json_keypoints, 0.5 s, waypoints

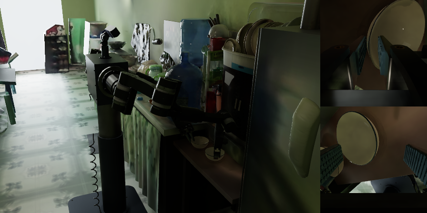R 516 -391 91, 23 45 -86, -43 -75 -50, 83. L 501 -127 49, 38 -30 -88, 74 -47 48, 17. Camera -332 -1656 908, 35 87 -34, 93 -37 0
{"right": {"points": [488.3, -444.3, 194.1, 538.6, -352.2, 116.5, 494.1, -429.2, 64.6]}, "left": {"points": [455.3, -90.9, 154.4, 514.1, -135.6, 58.1, 487.0, -118.6, 40.5]}}

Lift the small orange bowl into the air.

{"right": {"points": [488.1, -444.5, 193.8, 539.0, -352.0, 116.6, 493.7, -429.9, 63.9]}, "left": {"points": [444.9, -87.0, 175.1, 512.7, -138.0, 84.9, 467.5, -109.3, 55.4]}}
